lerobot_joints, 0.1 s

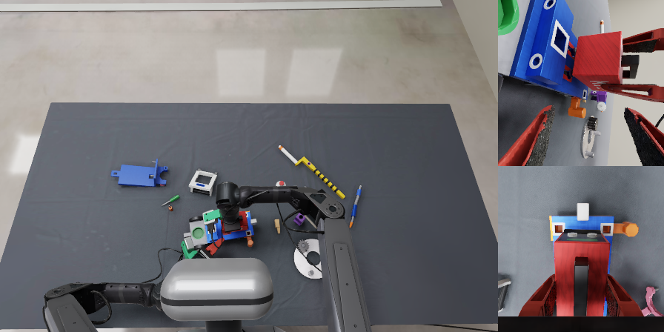R joints 27 173 -84 -15 -92 -9, 409 -6 101, 1 -2 -100, -99 -16 -1, 52. L joints 14 140 -42 116 58 -149, 328 42 97, 69 -62 -37, 17 -35 92, 62. Camera 65 -30 1208, 45 -3 -89, -3 -100 2
{"right_j1.pos": 27.5, "right_j2.pos": 173.3, "right_j3.pos": -84.5, "right_j4.pos": -14.8, "right_j5.pos": -92.2, "right_j6.pos": -9.2, "right_grip.pos": 54, "left_j1.pos": 13.8, "left_j2.pos": 140.2, "left_j3.pos": -41.8, "left_j4.pos": 116.2, "left_j5.pos": 58.0, "left_j6.pos": -149.4, "left_grip.pos": 64}

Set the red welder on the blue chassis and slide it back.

{"right_j1.pos": 27.1, "right_j2.pos": 173.2, "right_j3.pos": -84.1, "right_j4.pos": -15.3, "right_j5.pos": -92.2, "right_j6.pos": -9.4, "right_grip.pos": 12, "left_j1.pos": 13.8, "left_j2.pos": 140.2, "left_j3.pos": -41.8, "left_j4.pos": 116.2, "left_j5.pos": 58.0, "left_j6.pos": -149.4, "left_grip.pos": 65}
